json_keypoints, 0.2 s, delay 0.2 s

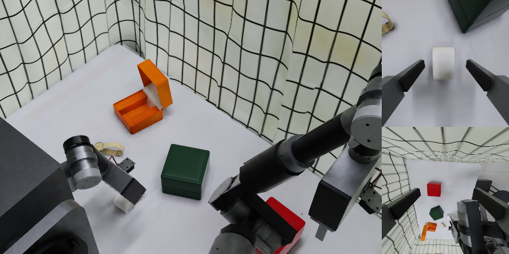R 386 -386 396, -1 -1 -100, -100 -1 1, 82. L 336 68 65, 33 0 -94, 1 -100 0, 64. Camera -55 -454 1092, 48 40 -78, 64 -77 0
{"right": {"points": [387.2, -384.8, 516.1, 437.3, -385.7, 395.8, 335.3, -387.1, 396.5]}, "left": {"points": [295.4, 68.3, 178.5, 335.7, 26.4, 65.5, 335.3, 110.1, 65.3]}}

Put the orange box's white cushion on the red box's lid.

{"right": {"points": [387.3, -384.6, 516.4, 437.3, -385.5, 396.0, 335.3, -386.9, 396.8]}, "left": {"points": [311.2, 87.2, 191.7, 353.8, 48.8, 78.2, 348.4, 132.8, 79.0]}}
